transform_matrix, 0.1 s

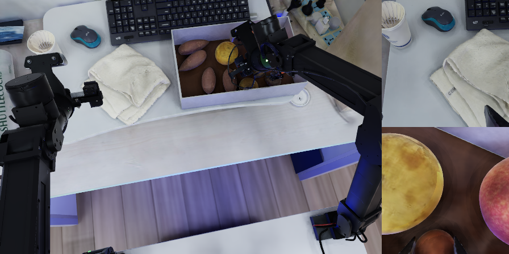R 481 -148 74, 46 17 -87, 37 -93 1, 31. L 407 308 217, 75 -3 -67, -3 -100 0, 87. Camera 73 93 821, 31 -6 -95, -18 -98 1
right matrix: 0.807 0.369 0.462 0.481 0.325 -0.929 0.175 -0.148 0.493 0.009 -0.870 0.074; gripper: 0.031
left matrix: 0.665 -0.034 0.746 0.407 -0.021 -0.999 -0.027 0.308 0.746 0.003 -0.666 0.217; gripper: 0.087

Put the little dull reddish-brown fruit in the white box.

right matrix: 0.807 0.369 0.462 0.479 0.325 -0.929 0.175 -0.148 0.493 0.009 -0.870 0.082; gripper: 0.039
